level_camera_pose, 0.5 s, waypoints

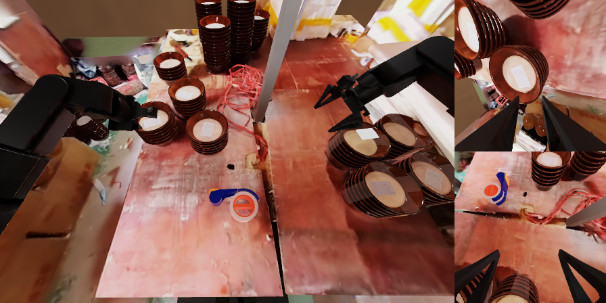R 311 370 340, -60 79 -9, -14 0 99, 99. L -302 403 350, 1 91 41, 0 41 -91, 38. Base. Camera 599, 0 87 50, 100 0 0
R578593335440579491486500599099 L424601338501591541500541409038 B500500500

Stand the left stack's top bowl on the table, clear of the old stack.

R577593335440580492486500599099 L423605336501591542499542409038 B502500500
